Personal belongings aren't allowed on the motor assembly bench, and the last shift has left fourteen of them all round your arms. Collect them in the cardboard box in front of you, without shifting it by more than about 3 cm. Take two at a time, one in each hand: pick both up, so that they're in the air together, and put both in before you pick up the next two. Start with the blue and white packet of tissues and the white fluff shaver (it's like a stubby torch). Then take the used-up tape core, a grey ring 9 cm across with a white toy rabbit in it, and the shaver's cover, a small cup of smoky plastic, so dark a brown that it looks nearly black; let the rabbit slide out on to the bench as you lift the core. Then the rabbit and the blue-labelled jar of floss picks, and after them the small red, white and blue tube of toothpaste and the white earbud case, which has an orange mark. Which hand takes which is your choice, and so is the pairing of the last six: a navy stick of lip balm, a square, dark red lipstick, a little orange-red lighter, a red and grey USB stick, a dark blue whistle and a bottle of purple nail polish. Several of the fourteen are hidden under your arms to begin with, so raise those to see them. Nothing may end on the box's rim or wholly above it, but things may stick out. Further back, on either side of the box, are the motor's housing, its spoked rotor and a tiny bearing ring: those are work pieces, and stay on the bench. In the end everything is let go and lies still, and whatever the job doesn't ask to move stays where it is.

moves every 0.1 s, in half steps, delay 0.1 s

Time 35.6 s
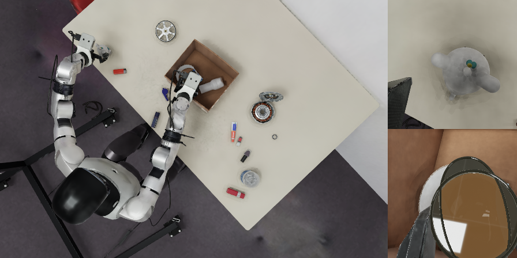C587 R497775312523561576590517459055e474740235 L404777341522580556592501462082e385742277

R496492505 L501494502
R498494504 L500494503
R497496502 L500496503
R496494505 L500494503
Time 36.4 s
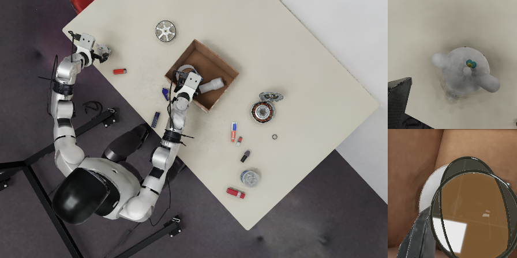C587 R497775312523562575590517459055e474740234 L404777341523580556592501462082e385742277

R496492505 L500494503
R495492504 L501496502
R496492505 L501496502
R496492505 L501496502
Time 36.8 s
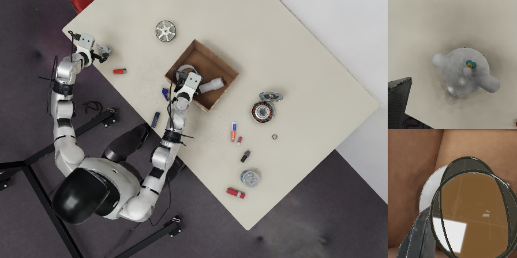C587 R497775312523561576590517459055e474740234 L404777342523579556593500462082e385741277

R497496502
R496494505
R496492505
R498496504
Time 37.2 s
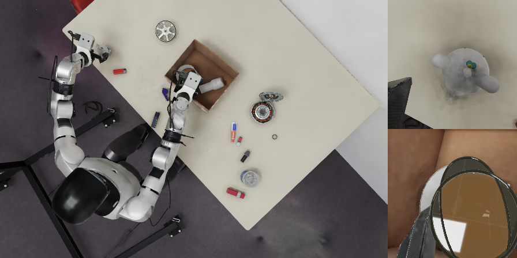C587 R497775312523561576590517459055e474740234 L404777342523579556593500462082e385741277

R496494505
R496494505
R496492505
R495492504
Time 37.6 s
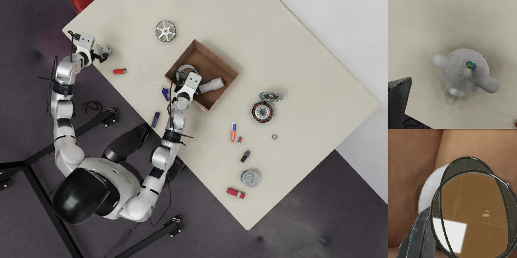C587 R497776312523562575590517459055e474740235 L404776342523579556593500462082e385741277

R495492504502498496518
R496492505502498496518
R496494505500498497516
R495496504
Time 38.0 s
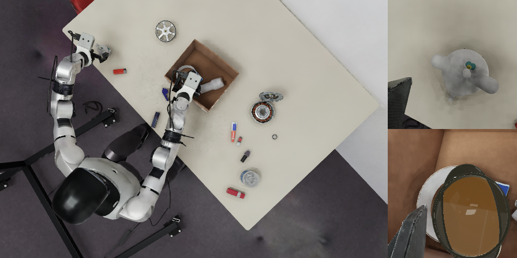C587 R497775312523561576590517459071e474740234 L404776342523579556593500462082e385741277

R495496504
R495494504
R518478494502498496500 L500502503
R540460483502496493500 L500506503
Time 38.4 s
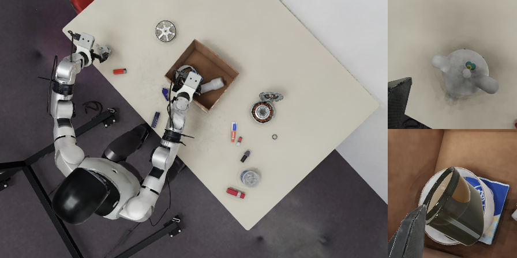C587 R498774312523561576590517459072e475740234 L404776342523579557593500462082e385741277

R540460483504496495500 L500506503
R533460478502494496500 L498510501
R534460472502494496500 L500512500
R548452464502496493500 L501512502
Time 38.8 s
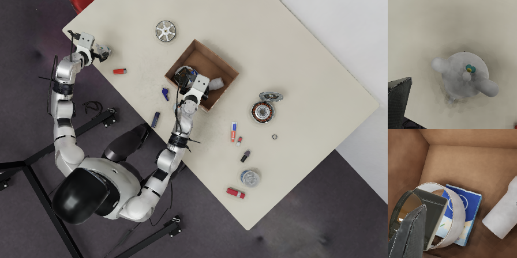C587 R508767307525560576590515459072e480740231 L404776342524579557593499462082e385741277

R528462477502494496500 L502512499
R526470471502494496500 L502510499
R530476460502494496500 L500510500500498503500
R545468450504496495500 L500512500
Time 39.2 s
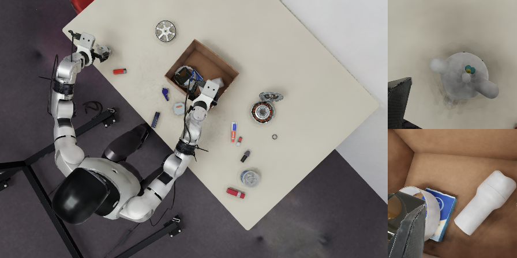C587 R516762300527558577590513459072e486740227 L405777342524579557593500462082e385742277

R524474465503494498500 L500512500
R521484462502496499500 L498512501
R526492451 L498512501
R539490439503498498500 L498514501
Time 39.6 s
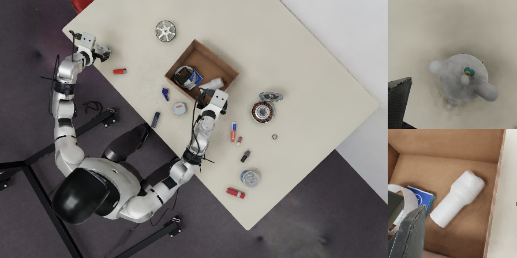C587 R523759291528558577590511459072e491742220 L405778343523579557593500463082e386742277

R524488458 L502514499
R519492459503496498500 L502512499498498501500
R522496449502498499500 L500512500
R535500432 L500512500
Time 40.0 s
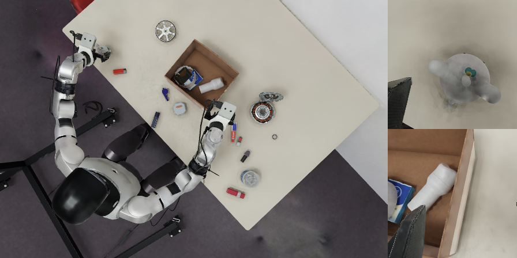C587 R530759281530557577590510458072e495743213 L405779343523579557593500464082e386742277

R518496454 L498512501
R517498453503500500507 L501512502
R517502445503500500507 L500514500
R528502427502502499500 L503514500
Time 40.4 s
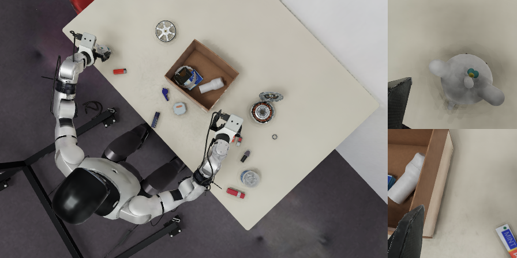C587 R536760271531557576589509456078e497745205 L405780343522579557593500464082e387742277

R518496450 L500512500
R514498452502500499500 L499514498498498501500
R516502444 L501514502
R525502427500502497500 L501514502
